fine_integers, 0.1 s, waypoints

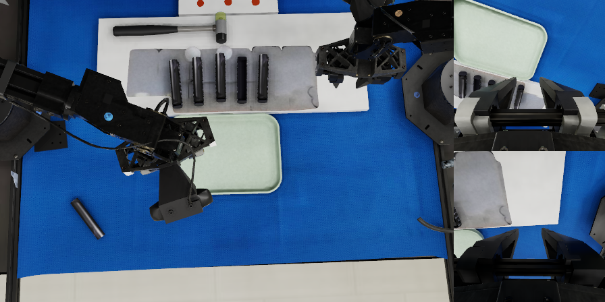R 22 -236 95, -4 0 -100, -8 -100 1, 36. L -120 98 156, 5 -3 -100, -29 96 -4, 36. Camera -268 10 925, 19 -1 -98, -4 -100 0
2159,-23608,9507,31344,-1204,-610,3581,-12041,9843,15605,-4532,30633,-592,3585

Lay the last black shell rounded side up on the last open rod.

2167,-23557,9503,31329,-1214,-660,3553,-15894,13986,15605,-4684,30645,-406,3568
